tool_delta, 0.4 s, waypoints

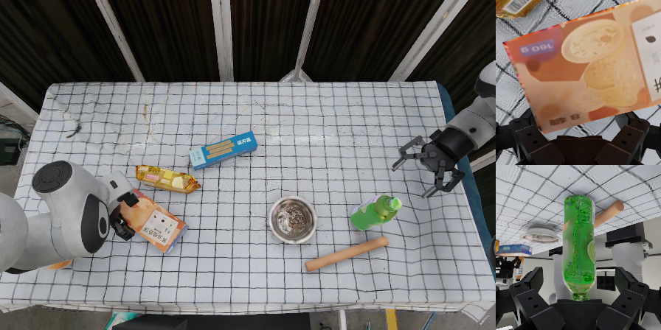R 411 695 225, -69 43 -58, 65 0 -76, 85. L -339 827 151, 1 100 -6, 64 -5 -77, 85. Camera 852, 1 93 36, 100 -1 0

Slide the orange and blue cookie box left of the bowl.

R500500500 L539558504502500490501
